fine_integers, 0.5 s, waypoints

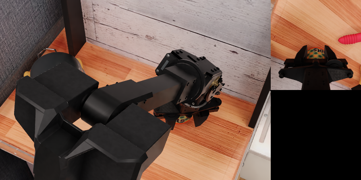R 345 -38 32, 15 9 -99, -56 83 -1, 37. Camera -8 -122 620, 52 25 -82, 43 -90 0
34464,-3839,3177,-8746,28425,647,3721

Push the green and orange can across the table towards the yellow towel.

35679,-2252,3136,-8811,28502,763,3628
